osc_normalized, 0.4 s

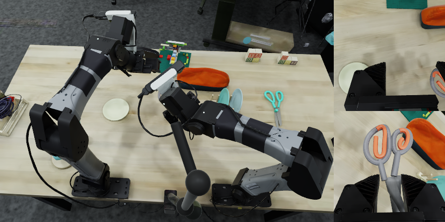R 268 -11 177, 73 17 -66, 53 -75 39, 37. L 382 131 229, 51 -22 -83, -16 -97 17, 93. Camera -196 0 869, 53 3 -85, 6 -100 0

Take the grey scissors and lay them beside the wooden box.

[-0.023, 0.132, -0.012, 0.142, -0.208, -0.039, 1.00, 0.029, -0.226, -0.064, 0.009, 0.195, -0.020, -1.00]
